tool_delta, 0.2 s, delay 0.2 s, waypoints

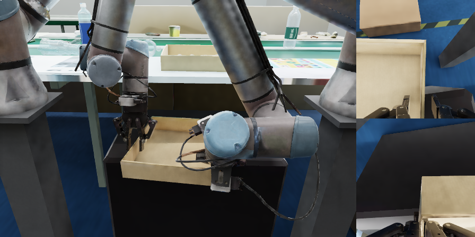R 121 411 606, 12 68 72, -99 0 17, 6. L -134 412 694, -3 97 -24, -99 1 17, 36. Camera 217, 0 41 91, 100 -1 0

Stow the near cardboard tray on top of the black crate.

R500500500501501501494 L509500492500499501514
